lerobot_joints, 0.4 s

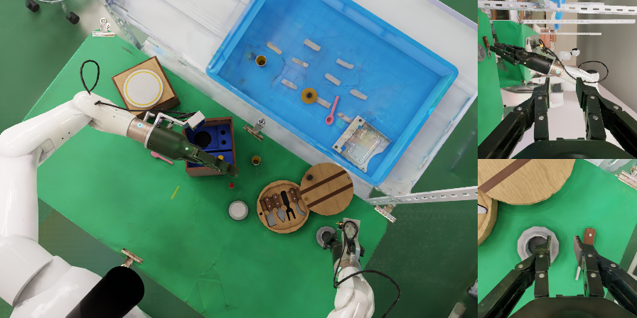R joints 104 -36 -89 58 -88 -56 66, 517 -396 67, 37 10 -92, 44 -89 8, 30. L joints -79 48 68 -54 13 68 -66, 453 -32 329, 23 -97 -1, 0 -1 100, 34. Camera 329 -141 1539, 13 10 -99, 60 -80 0
{"right_j1.pos": 104.3, "right_j2.pos": -36.3, "right_j3.pos": -89.4, "right_j4.pos": 58.4, "right_j5.pos": -87.7, "right_j6.pos": -55.6, "right_j7.pos": 66.5, "right_grip.pos": 32, "left_j1.pos": -78.9, "left_j2.pos": 47.7, "left_j3.pos": 67.9, "left_j4.pos": -53.9, "left_j5.pos": 12.7, "left_j6.pos": 68.3, "left_j7.pos": -66.0, "left_grip.pos": 36}

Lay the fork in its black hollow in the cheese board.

{"right_j1.pos": 102.7, "right_j2.pos": -35.1, "right_j3.pos": -89.1, "right_j4.pos": 55.6, "right_j5.pos": -87.3, "right_j6.pos": -53.6, "right_j7.pos": 67.5, "right_grip.pos": 33, "left_j1.pos": -78.9, "left_j2.pos": 47.7, "left_j3.pos": 67.9, "left_j4.pos": -53.9, "left_j5.pos": 12.7, "left_j6.pos": 68.3, "left_j7.pos": -66.0, "left_grip.pos": 37}
